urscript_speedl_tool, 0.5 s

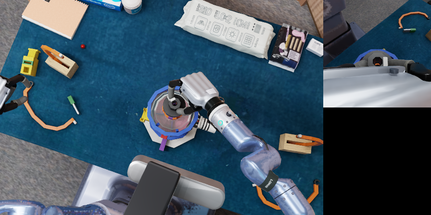R 40 1044 187, -63 71 -31, -45 -1 89, 32, tips -23 80 134, -28 130 133, -29 84 76, -47 87 73, -63 88 64. L -388 1052 222, 72 69 8, 29 -41 87, 26, tips 32 85 133, 37 130 131, 36 85 76, 53 87 71, 71 91 66. Camera 1363, 0 99 17, 100 0 0

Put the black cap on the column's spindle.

speedl(in_tool([-0.024, 0.000, 0.023, 0.00, 0.00, 0.00]), a=5) # right
rq_move(255) # right
set_thumb([0.000, 0.000, 0.000]) # right
set_index([0.000, 0.000, 0.000]) # right
set_middle([0.000, 0.000, 0.000]) # right
set_ring([0.000, 0.000, 0.000]) # right
set_little([0.000, 0.000, 0.000]) # right
speedl(in_tool([0.000, 0.000, 0.000, 0.00, 0.00, 0.00]), a=5) # left
rq_move(172) # left
set_thumb([0.000, 0.000, 0.000]) # left
set_index([0.000, 0.000, 0.000]) # left
set_middle([0.000, 0.000, 0.000]) # left
set_ring([0.000, 0.000, 0.000]) # left
set_little([0.000, 0.000, 0.000]) # left
